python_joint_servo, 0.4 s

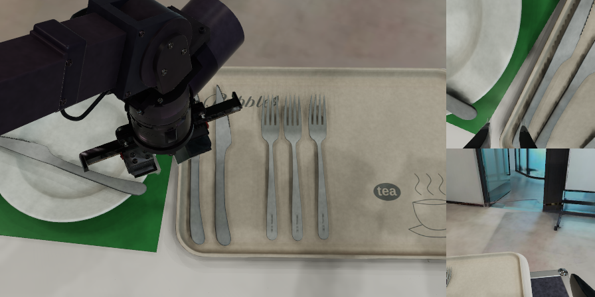R joints -2 2 0 0 3 2, 247 -319 228, 99 -8 -8, -9 -100 -4, 88. L joints -37 129 101 -58 -6 -61, 358 45 81, 7 4 -100, 40 -92 -1, 21. Camera 73 -23 678, 45 0 -89, 1 -100 0
right.servo_j([-0.039, 0.026, -0.002, 0.006, 0.054, 0.043])
right.gripper.move(0.088)
left.servo_j([-0.648, 2.248, 1.758, -1.012, -0.111, -1.057])
left.gripper.move(0.021)

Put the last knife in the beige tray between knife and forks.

left.servo_j([-0.448, 2.082, 1.545, -0.993, -0.108, -1.582])
